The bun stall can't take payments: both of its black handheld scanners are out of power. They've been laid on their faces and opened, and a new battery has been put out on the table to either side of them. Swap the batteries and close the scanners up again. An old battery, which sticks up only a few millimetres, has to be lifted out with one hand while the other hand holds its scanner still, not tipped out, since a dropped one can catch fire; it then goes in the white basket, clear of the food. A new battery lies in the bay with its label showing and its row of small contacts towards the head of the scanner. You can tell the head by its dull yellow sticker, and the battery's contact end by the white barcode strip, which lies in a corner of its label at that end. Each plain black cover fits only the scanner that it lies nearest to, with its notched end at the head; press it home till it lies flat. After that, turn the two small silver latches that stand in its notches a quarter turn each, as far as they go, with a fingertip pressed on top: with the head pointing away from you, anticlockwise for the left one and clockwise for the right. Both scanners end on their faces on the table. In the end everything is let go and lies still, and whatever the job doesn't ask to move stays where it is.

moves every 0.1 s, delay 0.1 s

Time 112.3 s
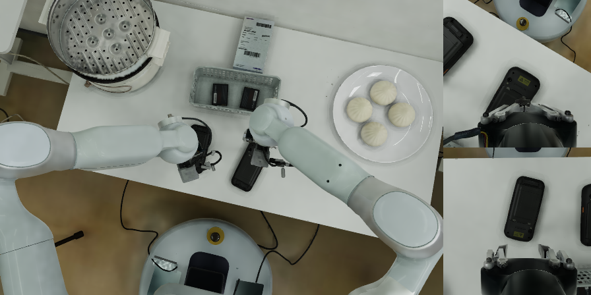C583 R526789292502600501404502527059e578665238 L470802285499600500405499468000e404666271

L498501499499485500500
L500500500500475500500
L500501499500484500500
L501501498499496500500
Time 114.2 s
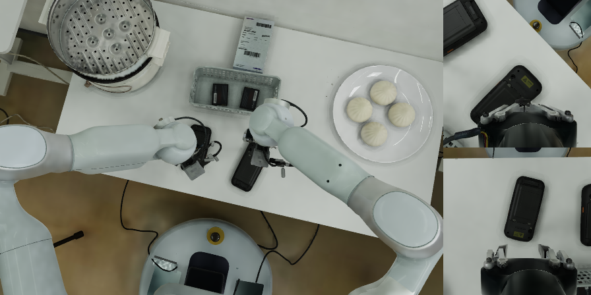C583 R526789292502600501404502527059e578665238 L469804285500600499416499445000e401670270

L498503496
L498503496
L498503496
L498503497
L498503497
L498503497
L498503496
L498503496
L498503497
L498503497
L498503496500508500500
L498503496500515500500
L498503496500518501500
L498503496499519501500
L498503496499519501500
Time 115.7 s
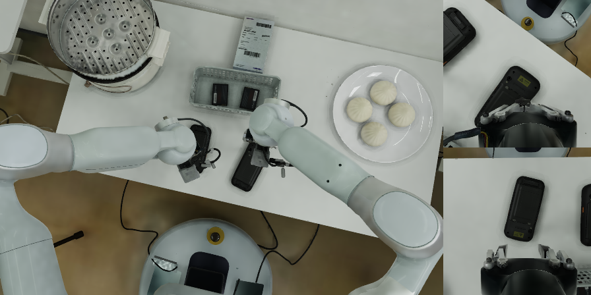C583 R526789292502600501404502527059e578665238 L469804285500600500407500463000e402668270

L498503496499519501500
L498503496499519501500
L498503496499518500500e500500500
L498503496499518500500e499501500
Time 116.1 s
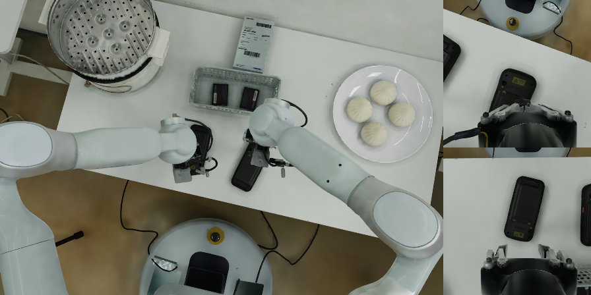C583 R526789292502600501404502527059e578665238 L469804286499600500400499490000e404666271

L498503496499518500500
L498503496500518501500
L497503496500518501500
L497503495499519501500
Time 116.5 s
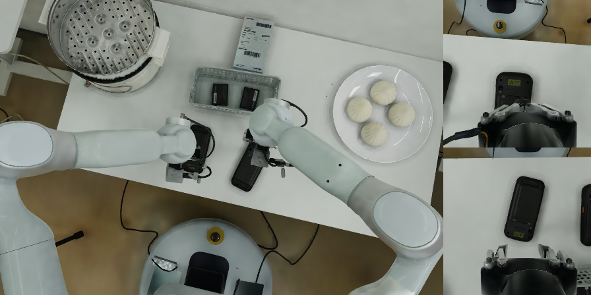C583 R526789292502600501404502527059e578665238 L470804286500600501401499516000e405665271

L496503495499519501500
L498500497499511501500
L499497499499503501500
L500487501e495496498
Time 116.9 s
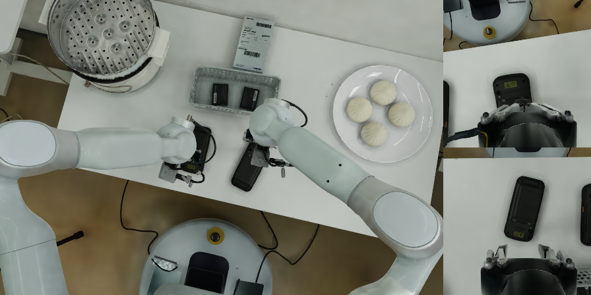C583 R526789292502600501404502527059e578665238 L470804286499600501406499535000e406663271

L502478504e492491497
L513473513500500499532
L520473519500500499532
L521476525502500500540
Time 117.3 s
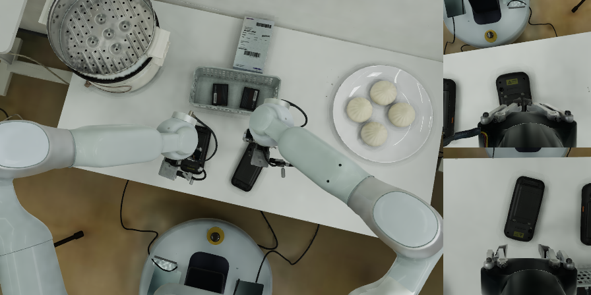C583 R526789292502600501404502527059e578665238 L471797287498600499407499536015e406660271

L520479525502500500536
L513487516501500499526
L505493509501500499513
L501498503
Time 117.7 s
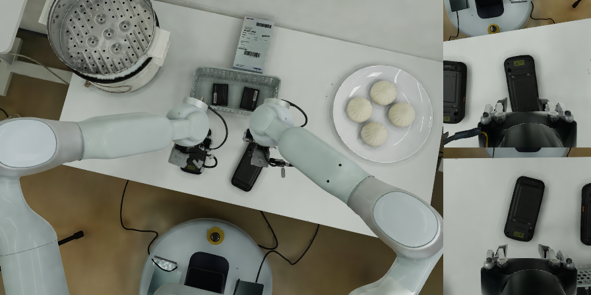C583 R526789292502600501404502527059e578665238 L477791294499600500407499536058e410658272

L501498502
L501498502
L501498502
L501498502
L501498501
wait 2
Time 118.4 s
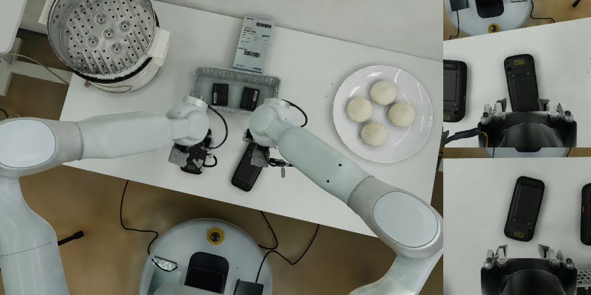C583 R526789292502600501404502527059e578665238 L477791294499600500407499536059e410658272

hold
hold
hold
hold
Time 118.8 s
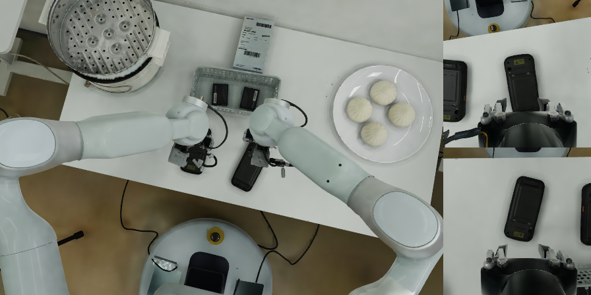C583 R526789292502600501404502527059e578665238 L477791294499600500407499536059e410657272

hold
hold
hold
hold
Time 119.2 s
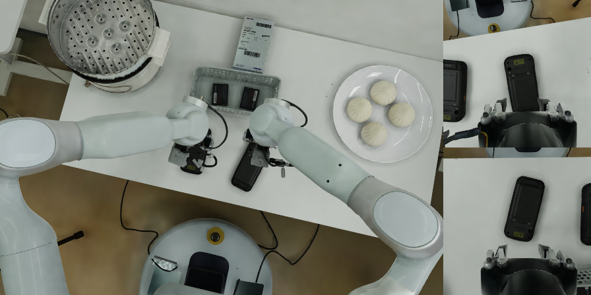C583 R526789292502600501404502527059e578665238 L477791294499600500407499536059e410657272

hold
hold
hold
hold
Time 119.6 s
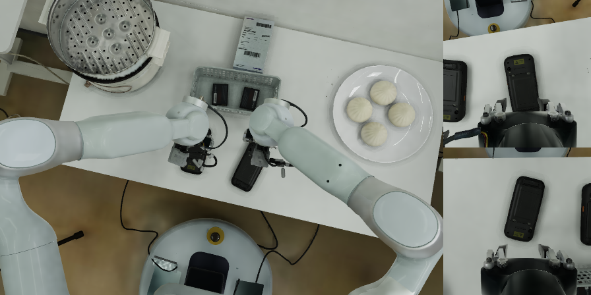C583 R526789292502600501404502527059e578665238 L477791294499600500407499536059e410657272

done
